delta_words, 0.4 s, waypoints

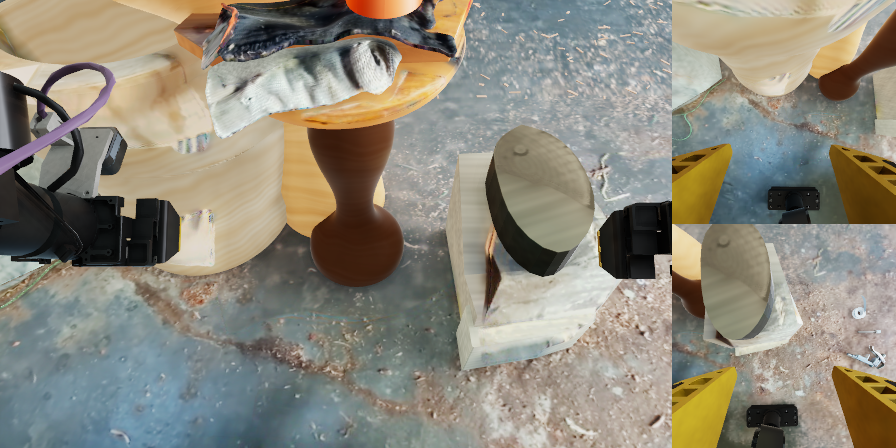R 298 405 245, 4 88 47, 100 -1 -6, 93. L -257 398 281, 3 87 49, 100 0 -4, 93. Camera 721, -5 81 58, 100 7 0

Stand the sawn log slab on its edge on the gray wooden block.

R left 42 down 24 near 9 tipaway 26 ccw 2
